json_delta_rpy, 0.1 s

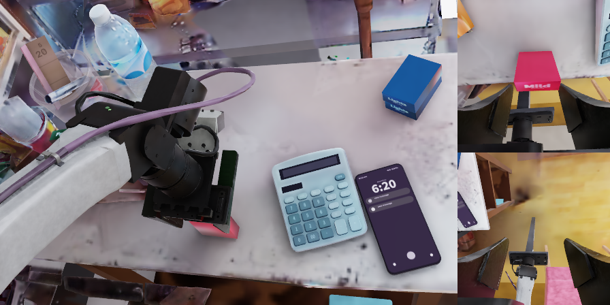R 280 -356 313, 46 1 -89, -1 -100 -2, 87. L 219 254 76, 13 -1 -99, -7 -100 0, 70. Camera 5 2 699, 44 31 -84, 14 -95 -27

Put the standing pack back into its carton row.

{"left": {"position": {"x": -1.8, "y": 0.1, "z": -0.2}, "rotation": {"roll": 0.1, "pitch": 0.3, "yaw": -0.2}}}
